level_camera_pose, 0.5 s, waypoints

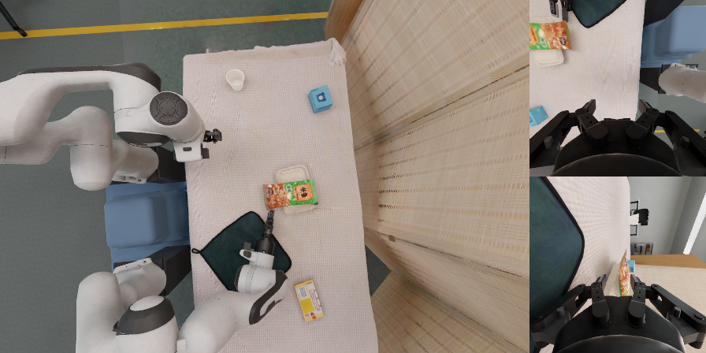R 31 1074 -80, 20 27 94, 6 -96 26, 48. L -203 843 173, -4 100 0, -100 -4 -8, 85. Camera 1140, 1 100 7, 100 -1 0
R508769230520527594506404526048 L449711293496600500400496492085

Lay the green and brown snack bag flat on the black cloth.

R511769244521526594506403525049
